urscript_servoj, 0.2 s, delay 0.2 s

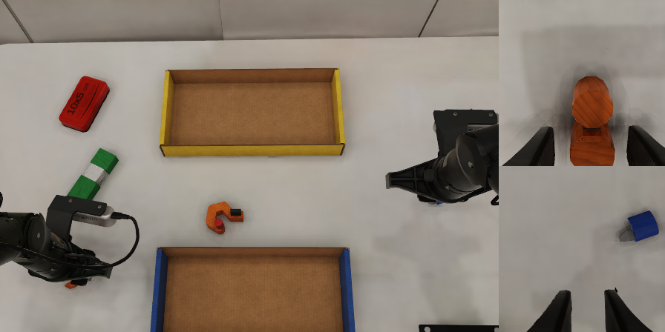R joints 11 82 -46 -7 48 16, 266 -270 129, 17 0 -99, -1 -100 0, 18. L joints -3 90 -21 -1 26 10, 167 295 24, 1 0 -100, -19 -98 -1, 43. Camera -9 -11 857, 40 2 -92, 0 -100 -2
servoj([0.1947, 1.4320, -0.8039, -0.1273, 0.8331, 0.2725]) # right
rq_move(209) # right
servoj([-0.0504, 1.5634, -0.3634, -0.0203, 0.4474, 0.1800]) # left
rq_move(145) # left

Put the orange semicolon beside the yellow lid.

servoj([0.1929, 1.4363, -0.8041, -0.1290, 0.8303, 0.2790]) # right
rq_move(207) # right
servoj([-0.0534, 1.6026, -0.3580, -0.0185, 0.4163, 0.1775]) # left
rq_move(143) # left
